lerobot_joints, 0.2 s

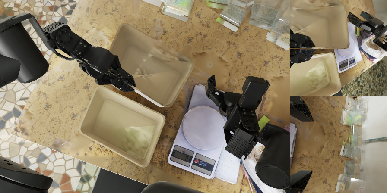R joints -27 -47 60 -124 -73 19 -59, 471 -92 137, 80 16 -58, 18 -98 -3, 108. L joints 3 72 -10 -124 18 10 -65, 318 188 191, -3 -68 -73, -97 18 -13, 4. Camera 149 78 845, 23 9 -97, 36 -93 0
{"right_j1.pos": -27.1, "right_j2.pos": -47.3, "right_j3.pos": 59.9, "right_j4.pos": -123.5, "right_j5.pos": -73.1, "right_j6.pos": 18.7, "right_j7.pos": -58.5, "right_grip.pos": 100, "left_j1.pos": 3.0, "left_j2.pos": 72.3, "left_j3.pos": -10.2, "left_j4.pos": -124.1, "left_j5.pos": 17.8, "left_j6.pos": 10.1, "left_j7.pos": -65.1, "left_grip.pos": 4}

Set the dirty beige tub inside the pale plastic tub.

{"right_j1.pos": -27.1, "right_j2.pos": -47.3, "right_j3.pos": 59.9, "right_j4.pos": -123.5, "right_j5.pos": -73.1, "right_j6.pos": 18.7, "right_j7.pos": -58.5, "right_grip.pos": 100, "left_j1.pos": 27.5, "left_j2.pos": 75.1, "left_j3.pos": 12.0, "left_j4.pos": -131.8, "left_j5.pos": 19.8, "left_j6.pos": 10.6, "left_j7.pos": -62.3, "left_grip.pos": 0}
